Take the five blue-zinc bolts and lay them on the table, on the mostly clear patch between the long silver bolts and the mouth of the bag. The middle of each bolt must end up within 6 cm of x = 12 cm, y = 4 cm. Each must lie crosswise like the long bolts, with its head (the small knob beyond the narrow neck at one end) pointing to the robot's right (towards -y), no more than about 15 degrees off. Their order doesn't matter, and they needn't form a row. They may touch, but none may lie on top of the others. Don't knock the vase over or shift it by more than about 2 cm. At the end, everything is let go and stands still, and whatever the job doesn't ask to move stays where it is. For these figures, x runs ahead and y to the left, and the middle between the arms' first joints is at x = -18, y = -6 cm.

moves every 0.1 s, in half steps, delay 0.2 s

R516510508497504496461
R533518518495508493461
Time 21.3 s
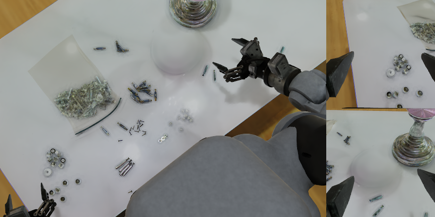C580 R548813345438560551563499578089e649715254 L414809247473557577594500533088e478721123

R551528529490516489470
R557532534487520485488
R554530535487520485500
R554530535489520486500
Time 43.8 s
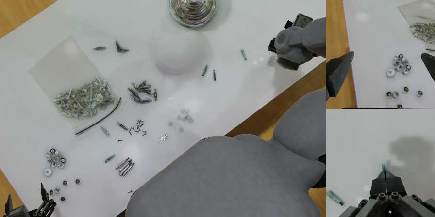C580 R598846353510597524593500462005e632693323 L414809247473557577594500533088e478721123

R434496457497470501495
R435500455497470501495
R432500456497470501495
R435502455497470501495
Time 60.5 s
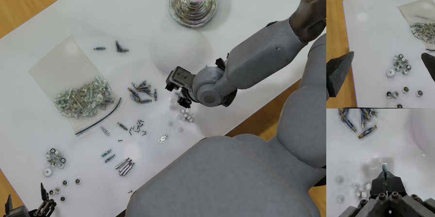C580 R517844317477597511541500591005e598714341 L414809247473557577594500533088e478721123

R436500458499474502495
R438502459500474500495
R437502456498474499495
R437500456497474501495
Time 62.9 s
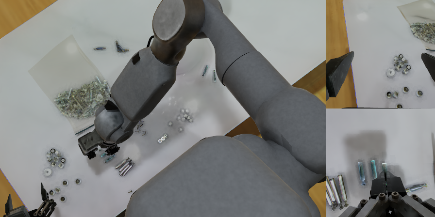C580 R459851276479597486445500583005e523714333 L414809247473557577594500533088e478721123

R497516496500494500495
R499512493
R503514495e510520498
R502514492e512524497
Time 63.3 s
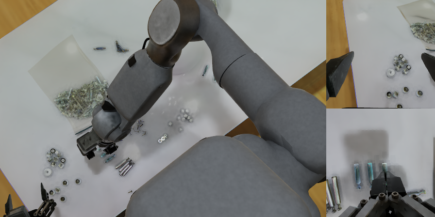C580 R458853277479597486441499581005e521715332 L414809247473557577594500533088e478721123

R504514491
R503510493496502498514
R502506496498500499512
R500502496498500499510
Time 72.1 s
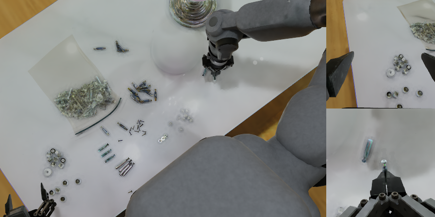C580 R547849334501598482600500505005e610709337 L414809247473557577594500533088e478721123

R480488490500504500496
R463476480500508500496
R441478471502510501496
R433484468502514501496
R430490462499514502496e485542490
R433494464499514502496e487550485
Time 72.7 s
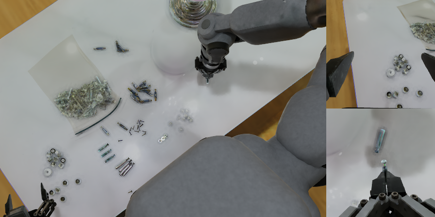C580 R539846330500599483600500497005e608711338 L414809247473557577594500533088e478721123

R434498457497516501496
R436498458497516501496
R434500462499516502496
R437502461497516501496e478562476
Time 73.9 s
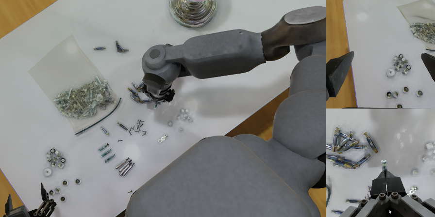C580 R500844310493599485592500461005e590740328 L414809247473557577594500533088e478721123

R437504465500518500496e456552457
R435502464500516500496e457554451
R438504454496518500496
R437504461497518501496
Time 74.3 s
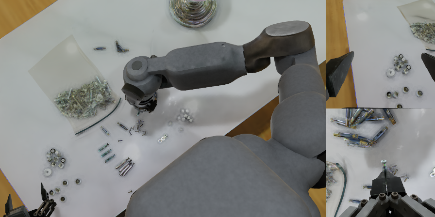C580 R487844304491599486587501451005e581748323 L414809247473557577594500533088e478721123

R438506463500516500496
R437506465500516500496
R434508466500516500496e448534451
R434510471500516500496e448534446
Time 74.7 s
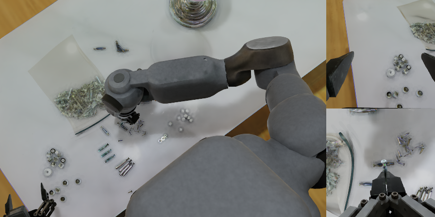C580 R474844296490598486580500440005e570754316 L414809247473557577594500533088e478721123

R441516456496518500496
R447518463498516499496
R466514479500510500496
R475514483500512500496
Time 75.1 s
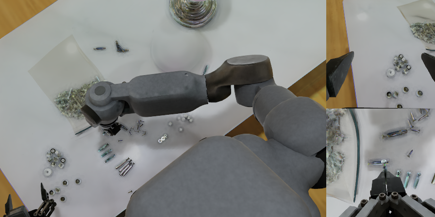C580 R461846290488598488572500431005e560760306 L414809247473557577594500533088e478721123

R475520488500516500496
R486516473494512499496
R490518484496512498496
R491520491498514499496
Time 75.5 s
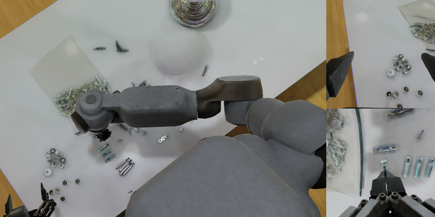C580 R454848287486598489566501425005e555764296 L414809247473557577594500533088e478721123

R493518481496510498496
R500518491498506499496
R500518496
R501520498500504500496
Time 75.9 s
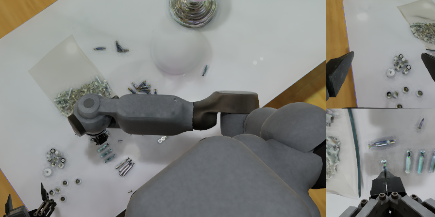C580 R452851285485598490561501421005e553767288 L414809247473557577594500533088e478721123

R500514496
R502514496
R501516498
R503518499
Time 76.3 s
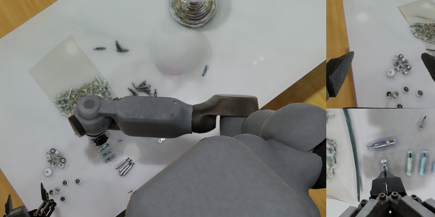C580 R452853285485598490559501419005e553767286 L414809247473557577594500533088e478721123

R503512499500500500514
R503508499500500500513
R501504498500500500510
R501504498
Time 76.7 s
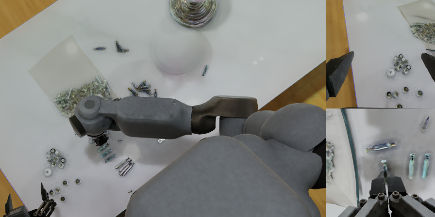C580 R452855285485598490559501419010e552767286 L414809247473557577594500533088e478721123

R501504498
R501504498
hold
hold
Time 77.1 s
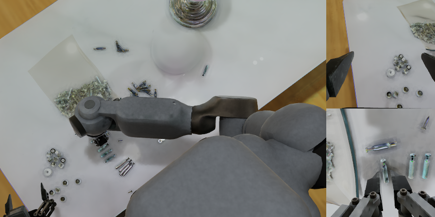C580 R452855285485598490559500419016e552767286 L414809247473557577594500533088e478721123

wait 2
R504480502
R509460504
R527454517502496496516
R542460527503494495516
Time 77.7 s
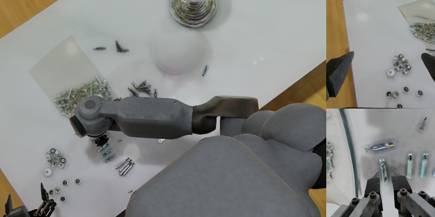C580 R453853285485598490559501419016e554767286 L414809247473557577594500533088e478721123

R555472538504492495511
R557478538504492495500
R561484540505490494500
R560486542507490495500
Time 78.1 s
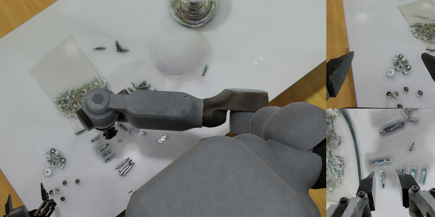C580 R462847290489599491563500422031e560767291 L414809247473557577594500533088e478721123

R560490542507492495500
R561492538504490495500
R562494537504490495500
R565496536505492494500
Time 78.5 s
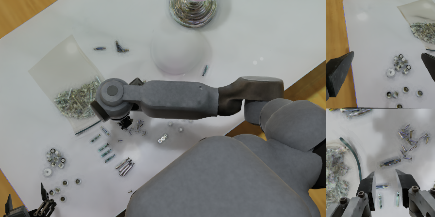C580 R474845299493600495568501426031e569765297 L414809247473557577594500533088e478721123

R565498536503492493500e545492508
R565498536503490493500e546492506
R565498536505492494500
R567498536505492494500
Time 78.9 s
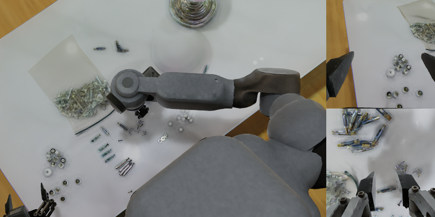C580 R486845307497600498572501431031e578762301 L414809247473557577594500533088e478721123

R567498536504492495500
R565498536504492495500
R564498537507492495500
R561498538507492495500
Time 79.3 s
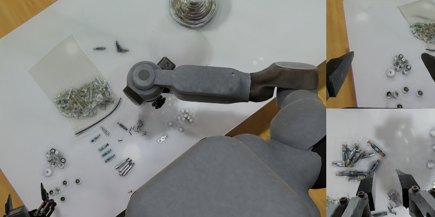C580 R499845314501600501577500436031e587759304 L414809247473557577594500533088e478721123

R561498538506490496500
R563498539506490496500
R564498537506492496500
R562500537506492496500e546462524
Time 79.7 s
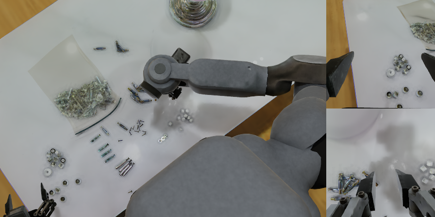C580 R512845322504600506581500441031e597755306 L414809247473557577594500533088e478721123

R564502537505492494500e542460527
R564500542507490495500
R558502541508490497500
R560506533506492496500
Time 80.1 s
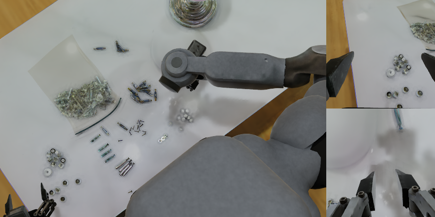C580 R524845330507599511584500446031e606748310 L414809247473557577594500533088e478721123

R540504519502496496500
R528502516504496497500e514476518
R527506517506494496500e513474519
R524502516504494495500
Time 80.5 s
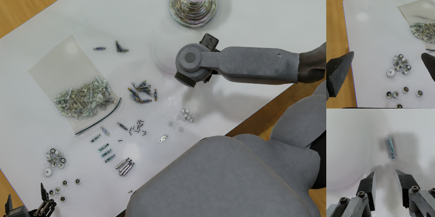C580 R534846336508599514587500450031e612743311 L414809247473557577594500533088e478721123

R517504515505494498500
R516506517505494498500
R518506509504494497500
R514508507504494497500
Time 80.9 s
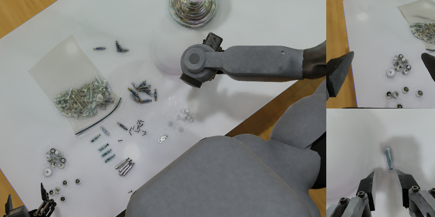C580 R538847339509598518589501454031e614740313 L414809247473557577594500533088e478721123

R514508507504494497500
R515510505504494497500e501490512
R512506503e500490513
R506506505504498497500
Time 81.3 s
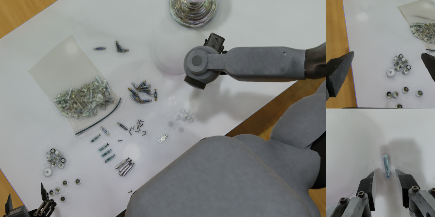C580 R540849340509597521591500458031e615739314 L414809247473557577594500533088e478721123

R503508508
R502510505
R500506504
R500502500
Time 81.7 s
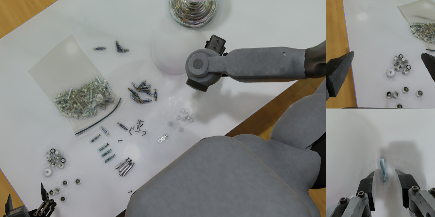C580 R542851340510597522591500459031e615738315 L414809247473557577594500533088e478721123

hold
hold
hold
R498512504502498501489
R496524505502496501489
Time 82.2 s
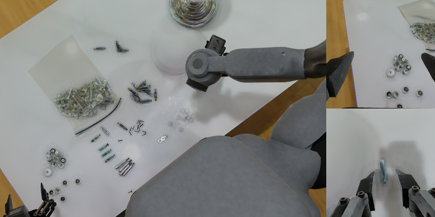C580 R542851341510597522591500459031e615738315 L414809247473557577594500533088e478721123

R500526500501498498492
R503520499
R503512499
R502508501
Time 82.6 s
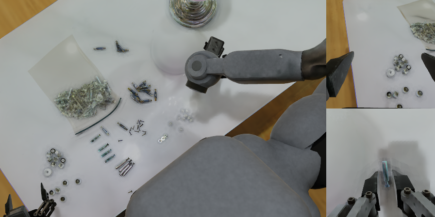C580 R541855341510597524592500460021e614740314 L414809247473557577594500533088e478721123

R501506498500500500489
R501506498500500500489
R501506498500500500481
R501506498498500499487
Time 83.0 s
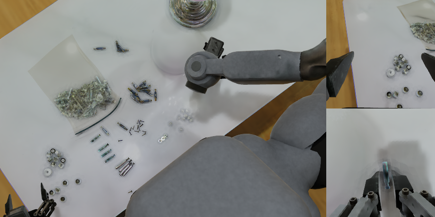C580 R541856342510597524592501460016e613740314 L414809247473557577594500533088e478721123

R502494496498500499494
R504482497
R496462494500500500496
R488448492500500500496
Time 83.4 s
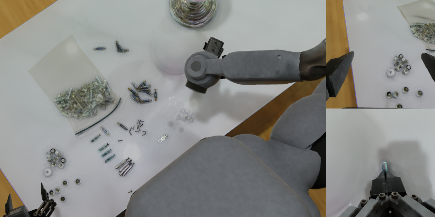C580 R541856341510597524592501461005e613740314 L414809247473557577594500533088e478721123

R487464494
R493486501
R504496502
R504496502
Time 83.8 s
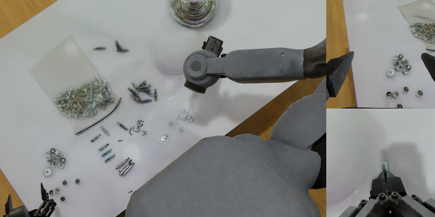C580 R539849340509597523592501461005e614738315 L414809247473557577594500533088e478721123

hold
hold
hold
hold
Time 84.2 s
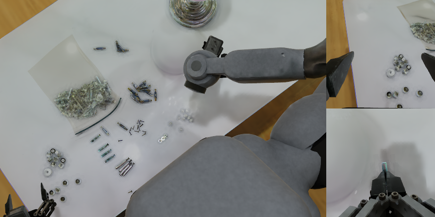C580 R540849340509597523592500461005e614738315 L414809247473557577594500533088e478721123

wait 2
R485490490500492500496
R469478481500482500496
R454480467500470500496
R447488461500462500496
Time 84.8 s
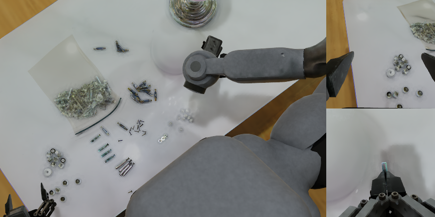C580 R538847339509597524593500464005e614738316 L414809247473557577594500533088e478721123

R447494459497460501496
R447496461497460501495
R447496463500460500495
R444498460499458502496
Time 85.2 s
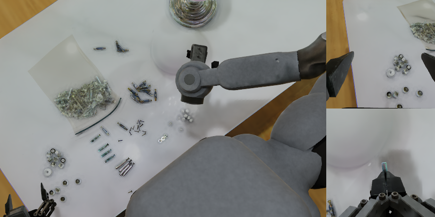C580 R529845333503597526599500489005e611739317 L414809247473557577594500533088e478721123

R445500458497458501496
R446500461499460502496
R443500462499460502496
R445500458497458501496
